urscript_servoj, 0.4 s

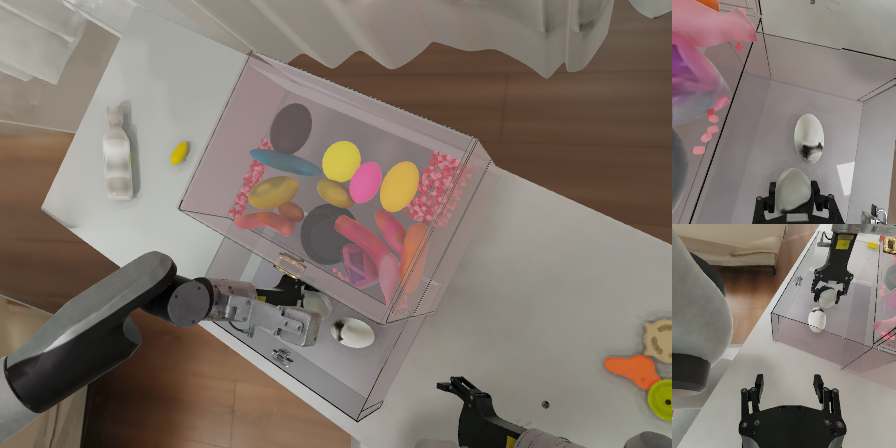R joints -17 70 -45 -125 12 5 22, 129 -69 122, 4 78 -63, 100 -5 1, 68. L joints -31 56 72 -105 3 27 -50, 252 165 41, -5 -34 -94, -99 15 0, 49. Camera 300 -198 847, 10 38 -92, 5 -93 -37
servoj([-0.2921, 1.2255, -0.7858, -2.1858, 0.2144, 0.0865, 0.3761]) # right
rq_move(4) # right
servoj([-0.5339, 0.9834, 1.2516, -1.8361, 0.0490, 0.4788, -0.8739]) # left
rq_move(75) # left

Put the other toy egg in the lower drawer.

rq_move(0) # right
servoj([-0.5311, 0.9840, 1.2515, -1.8323, 0.0492, 0.4745, -0.8725]) # left
rq_move(1) # left
